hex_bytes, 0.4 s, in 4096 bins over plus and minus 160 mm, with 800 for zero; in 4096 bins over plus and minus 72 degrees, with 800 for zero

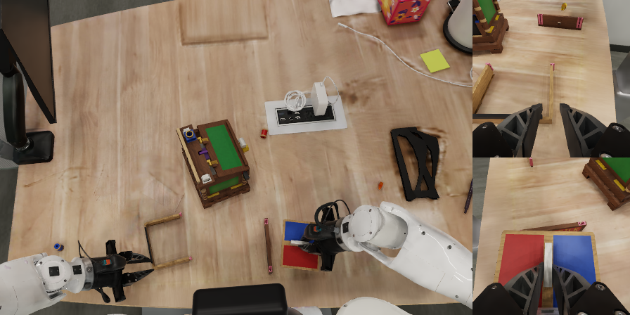R 161 1060 232, -50 87 6, 11 0 99, 8. L -242 1109 185, 74 64 20, 27 0 -96, 21. Camera 1169, -1 91 40, 100 1 0

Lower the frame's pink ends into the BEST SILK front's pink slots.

7F6806803800800800FFF7F67FA9D78017FB802BA7
